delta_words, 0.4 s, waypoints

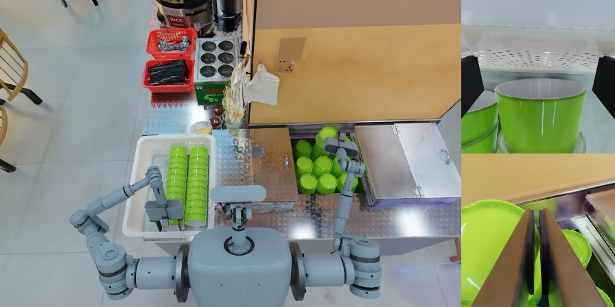R 541 1245 790, 25 50 83, 96 -1 -28, 3. L -315 1299 322, 2 94 -34, -100 1 -4, 88. Camera 1427, -2 88 48, 100 2 0

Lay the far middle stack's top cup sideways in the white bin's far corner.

R right 1 up 4 tipaway 0 close 3 L right 0 ccw 1
